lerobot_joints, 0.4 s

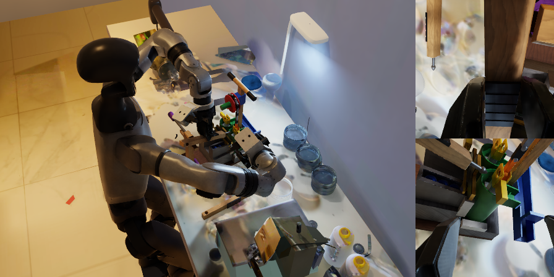R joints -89 -63 113 35 82 -53 66, 314 -95 159, 3 90 -44, 88 18 43, 59. L joints -113 49 -87 -17 -28 4 -64, 215 -24 152, -3 -32 -95, -33 90 -29, 22. Camera -43 -771 1028, 22 63 -75, 94 -33 0
{"right_j1.pos": -89.0, "right_j2.pos": -63.2, "right_j3.pos": 112.8, "right_j4.pos": 35.4, "right_j5.pos": 81.5, "right_j6.pos": -52.7, "right_j7.pos": 65.8, "right_grip.pos": 73, "left_j1.pos": -113.2, "left_j2.pos": 49.2, "left_j3.pos": -87.1, "left_j4.pos": -17.1, "left_j5.pos": -27.5, "left_j6.pos": 4.3, "left_j7.pos": -63.8, "left_grip.pos": 27}

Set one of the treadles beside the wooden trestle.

{"right_j1.pos": -89.0, "right_j2.pos": -63.2, "right_j3.pos": 112.8, "right_j4.pos": 35.4, "right_j5.pos": 81.5, "right_j6.pos": -52.7, "right_j7.pos": 65.8, "right_grip.pos": 74, "left_j1.pos": -113.9, "left_j2.pos": 49.8, "left_j3.pos": -87.3, "left_j4.pos": -19.4, "left_j5.pos": -25.0, "left_j6.pos": 5.6, "left_j7.pos": -61.8, "left_grip.pos": 0}
